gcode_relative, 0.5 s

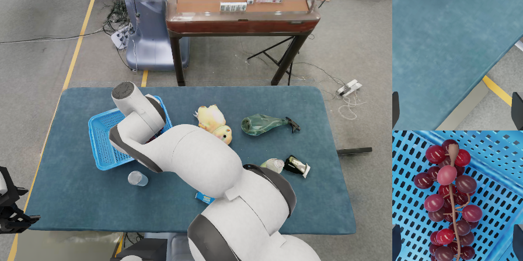R 568 219 80, -2 1 -100, -60 -80 0, 85. L 252 470 309, 0 0 -100, -75 -66 0, 85. Camera 271 -22 872, 36 4 -93, 3 -100 -3

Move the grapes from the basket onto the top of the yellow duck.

T1 G91 G1 X-0.4 Y0.0 Z0.0 A-0.2 B-0.2 C-0.1 S85.0
T2 G91 G1 X1.7 Y0.5 Z-0.3 A0.4 B0.2 C0.1 S84.9
